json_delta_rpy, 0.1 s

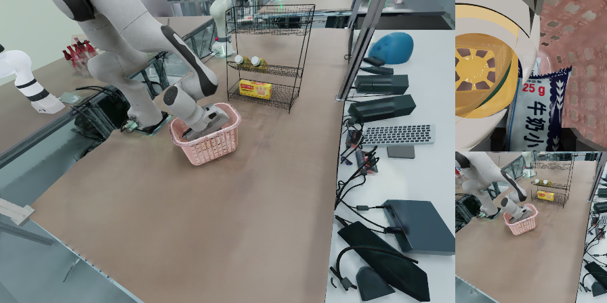R 491 -59 91, 29 32 -90, 61 66 43, 41. Camera 855 -548 655, -36 56 -75, 90 42 -12

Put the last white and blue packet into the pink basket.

{"arm": {"rotation": {"roll": -0.1, "pitch": -0.1, "yaw": 0.1}, "grip": 0.50}}
